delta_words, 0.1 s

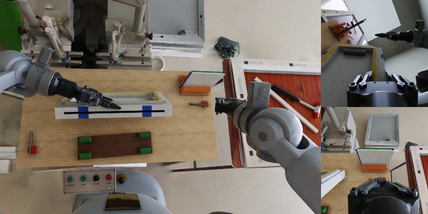R 291 693 234, -3 86 51, 100 1 5, 0. L -16 698 199, 96 16 -25, 3 -89 -45, 34. Camera 1068, 15 95 27, 99 -16 0

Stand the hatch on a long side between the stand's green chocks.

R right 0 tipaway 0 L right 2 up 13 near 1 tipnear 7 tipright 1 close 34
